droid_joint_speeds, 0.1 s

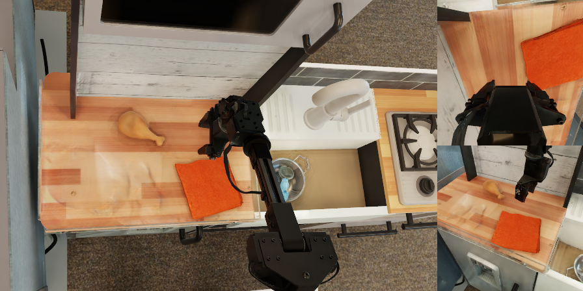R joints 0 28 2 8 61 89, 377 18 194, -2 11 -99, -100 5 2, 45. Camera 141 256 1025, 25 -29 -93, -3 -96 29

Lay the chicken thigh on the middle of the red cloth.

[0.23, 0.00, -0.02, -0.06, -0.02, 0.31, 0.06]
